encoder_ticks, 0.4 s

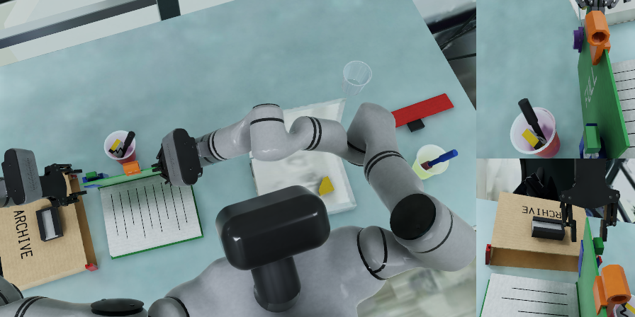R joints 59 110 -112 -102 -132 -77 165, 331 124 192, 27 62 -74, 95 -8 29, 3. L joints -28 -76 72 56 95 101 -71, 365 300 161, 17 -60 -78, -96 8 -27, 42. Camera -68 83 1194, 34 -12 -93, -32 -95 0
2723,3303,771,882,544,1173,3925,3,1734,1179,2871,2680,3128,3202,1242,42

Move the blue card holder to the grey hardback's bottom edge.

2723,3303,771,882,544,1173,3925,0,1743,1119,2893,2710,3158,3148,1236,42
